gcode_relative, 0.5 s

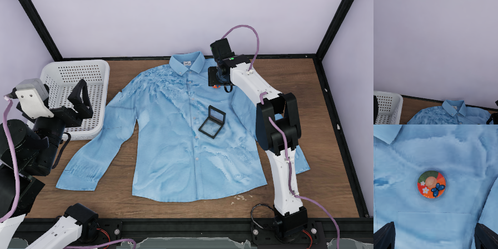R 539 -131 108, 54 2 -84, 3 -100 0, 61. L 221 264 455, 100 -8 5, -9 -96 25, 96. Camera -186 -25 949, 53 2 -85, 0 -100 -2

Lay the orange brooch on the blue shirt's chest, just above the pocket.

T1 G91 G1 X0.2 Y0.3 Z1.0 A0.0 B-0.1 C0.0 S61.9
